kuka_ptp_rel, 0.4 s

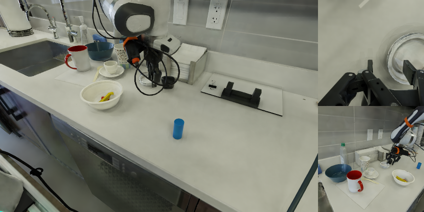R joints 3 20 -13 -124 26 148 12, 582 -86 36, 13 14 -98, 66 73 19, 48. Camera 76 -417 383, 67 39 -63, 51 -86 1

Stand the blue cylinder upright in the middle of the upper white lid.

PTP_REL {A1 -1.83, A2 -8.03, A3 -4.84, A4 -5.75, A5 -7.31, A6 -3.52, A7 -1.10}
GRIP(47.6)
